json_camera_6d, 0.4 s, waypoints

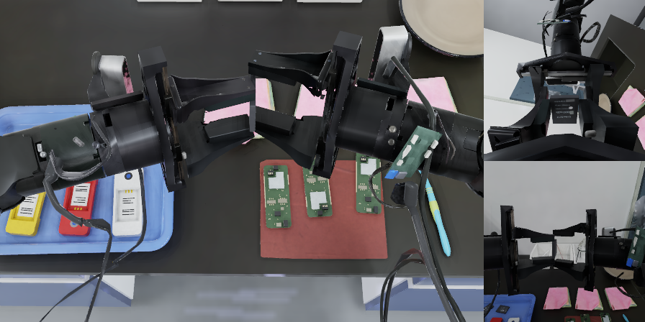R 20 -63 494, -93 -29 23, 0 -64 -77, 56. L -3 -46 477, 94 -26 21, 0 63 78, 33. Camera 854, -1 -38 -93
{"right": {"position": [0.020, -0.063, 0.494], "rotation": [-0.369, 0.714, -0.595, 0.004, -0.639, -0.770], "gripper": 0.056}, "left": {"position": [-0.003, -0.046, 0.477], "rotation": [0.335, 0.732, -0.593, 0.003, 0.629, 0.778], "gripper": 0.033}}

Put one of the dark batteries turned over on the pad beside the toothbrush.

{"right": {"position": [0.022, -0.064, 0.491], "rotation": [-0.383, 0.716, -0.584, 0.007, -0.630, -0.777], "gripper": 0.056}, "left": {"position": [-0.003, -0.046, 0.478], "rotation": [0.325, 0.732, -0.598, 0.007, 0.631, 0.776], "gripper": 0.000}}
